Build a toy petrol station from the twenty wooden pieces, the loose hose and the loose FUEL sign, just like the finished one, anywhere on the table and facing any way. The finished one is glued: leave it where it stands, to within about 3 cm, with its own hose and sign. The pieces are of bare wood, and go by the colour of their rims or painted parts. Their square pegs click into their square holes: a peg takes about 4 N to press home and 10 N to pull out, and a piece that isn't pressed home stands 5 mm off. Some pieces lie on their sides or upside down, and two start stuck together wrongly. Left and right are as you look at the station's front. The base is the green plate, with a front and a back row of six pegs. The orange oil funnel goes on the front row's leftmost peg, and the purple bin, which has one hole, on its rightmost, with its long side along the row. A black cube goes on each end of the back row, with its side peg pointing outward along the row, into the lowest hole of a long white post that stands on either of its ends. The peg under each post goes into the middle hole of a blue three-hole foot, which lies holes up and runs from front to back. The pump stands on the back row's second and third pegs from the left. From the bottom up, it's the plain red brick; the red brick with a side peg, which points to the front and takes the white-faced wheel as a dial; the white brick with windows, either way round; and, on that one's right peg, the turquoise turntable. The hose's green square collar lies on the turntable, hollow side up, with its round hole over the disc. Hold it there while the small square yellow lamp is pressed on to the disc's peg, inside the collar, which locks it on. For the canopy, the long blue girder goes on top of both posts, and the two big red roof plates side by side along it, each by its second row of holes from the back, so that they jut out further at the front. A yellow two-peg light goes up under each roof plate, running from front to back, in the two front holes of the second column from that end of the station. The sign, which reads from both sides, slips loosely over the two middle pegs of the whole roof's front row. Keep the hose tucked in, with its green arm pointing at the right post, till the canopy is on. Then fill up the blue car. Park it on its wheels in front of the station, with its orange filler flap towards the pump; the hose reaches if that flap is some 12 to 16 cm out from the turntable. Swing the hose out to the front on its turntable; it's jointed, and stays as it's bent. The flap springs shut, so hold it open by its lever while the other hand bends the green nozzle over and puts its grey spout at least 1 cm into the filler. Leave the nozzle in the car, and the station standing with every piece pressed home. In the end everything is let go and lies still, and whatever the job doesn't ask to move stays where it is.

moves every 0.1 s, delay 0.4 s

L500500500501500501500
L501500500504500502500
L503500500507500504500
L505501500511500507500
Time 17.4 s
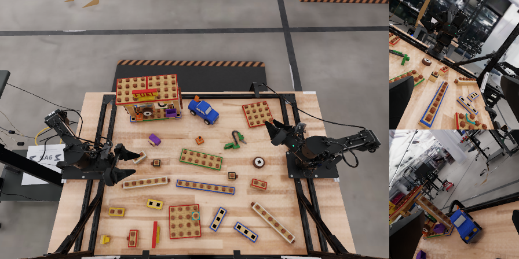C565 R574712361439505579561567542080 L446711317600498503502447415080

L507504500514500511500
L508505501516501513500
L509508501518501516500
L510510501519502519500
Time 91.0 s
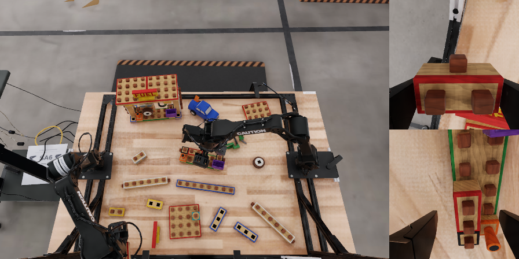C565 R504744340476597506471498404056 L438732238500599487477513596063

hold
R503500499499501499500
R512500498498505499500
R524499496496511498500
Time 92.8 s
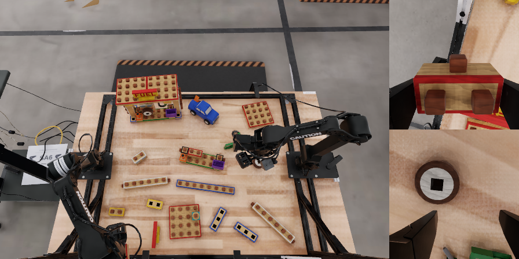C565 R566750333498600501407499463056 L438730238499599486476513596063

hold
hold
hold
hold
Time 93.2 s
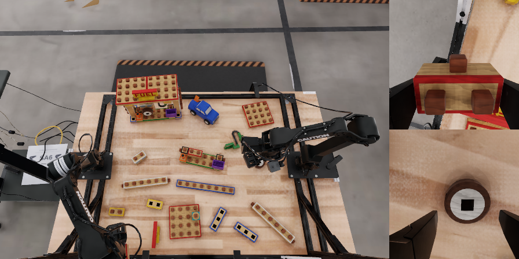C565 R572752332500600500405500469056 L438730238499599486476513596063

R500504500500500501512
R500508499499501501512
R500512499499501500508
R499514499
R500515500
R500514500
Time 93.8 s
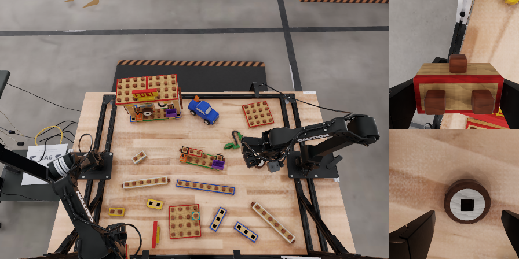C565 R572753332499600500405500469067 L438730238499599486476513596063

R500512500
R499511500
R500508500
R500503500500500500470
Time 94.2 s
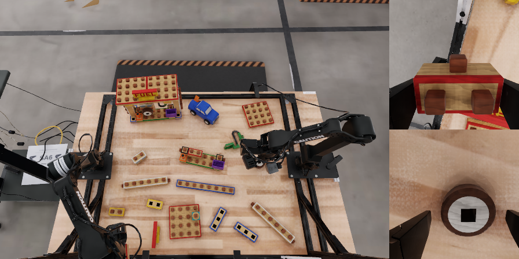C565 R572758332500600500405500469068 L438730238499599486476513596063

R500501500500500500470
R500500499500500500481
R501500500500500500488
R500500500500500500488
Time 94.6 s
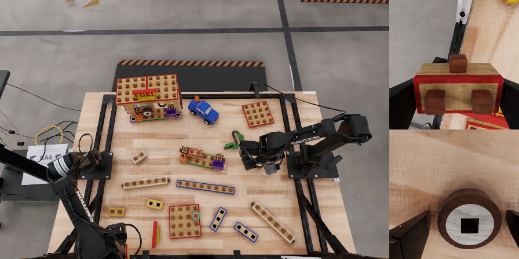C565 R571762332500600500405500470063 L438730238499599486476513596063

R500500500500500500488
R500482500
R501465500
R501473500
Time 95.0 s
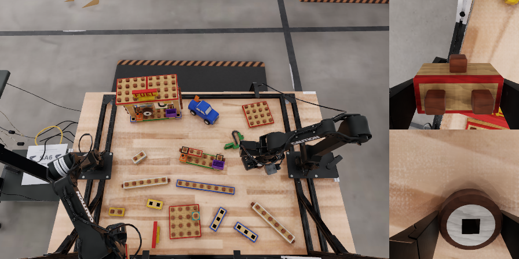C565 R572762332500600500405500470051 L438730238499599486476513596063

R501491500
hold
hold
hold
hold
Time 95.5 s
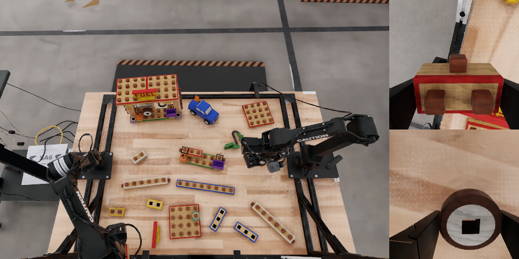C565 R572753332500600500405500470051 L438730238499599486476513596063

hold
L502500500499498500490
L508502500498495500490
L515504500497490500490
L522505500495485499490
L529507501493480500490
L536509503491476500490
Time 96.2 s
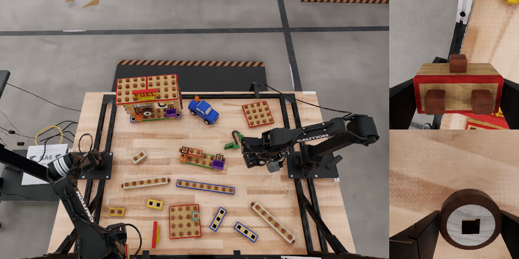C565 R572753332500600500405500470051 L439731238500599485474514595063

L542509507489472500490
L547510511488469501490
L551509514486467501490
L553508519485465501490
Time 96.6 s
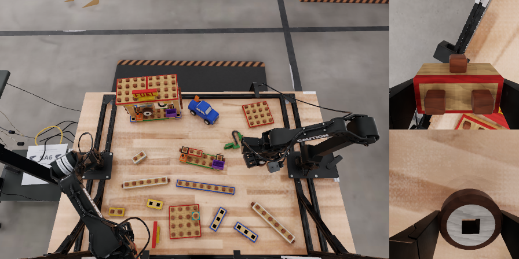C565 R572753332500600500405500470051 L450733239505597477450522584063

L555507524484464501490
L556506530482464501490
L556504536481463501490
L554502541480463501490
